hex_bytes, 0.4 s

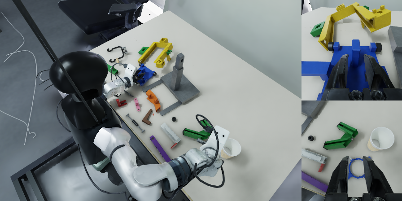R 214 653 213, 34 76 55, 85 -1 -52, 20. L -46 785 663, 64 25 73, 75 -1 -66, 25. Camera 824, 0 85 52, 100 0 0

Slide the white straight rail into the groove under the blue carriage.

800800800800800800C0880380C890800800800AF0
